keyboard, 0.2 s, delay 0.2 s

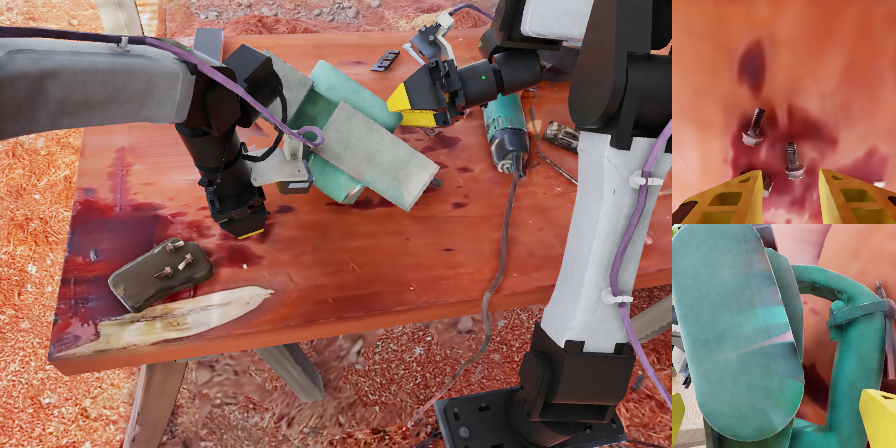R 131 443 534, -90 42 -9, 29 74 60, 92. L -75 527 393, 19 98 7, 33 0 -94, 27. Camera 557, 7 80 59, 100 -9 0

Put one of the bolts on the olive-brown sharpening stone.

R> d15 r24 s14 i4 e6 l6 L> x1
